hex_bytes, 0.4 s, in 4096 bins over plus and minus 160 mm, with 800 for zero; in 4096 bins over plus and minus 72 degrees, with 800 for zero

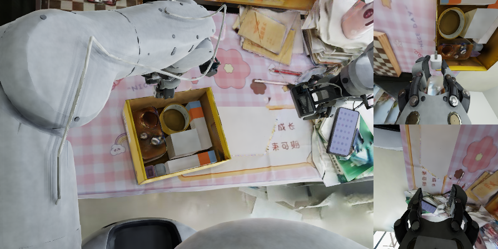R 501 670 284, -17 98 -4, -27 0 96, 68. L 130 712 303, 0 100 0, 29 -1 -96, 25. Camera 870, 26 92 28, 96 -27 0

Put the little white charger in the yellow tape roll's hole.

8008008008008008006C996A9207F37FF7F5C32FFF
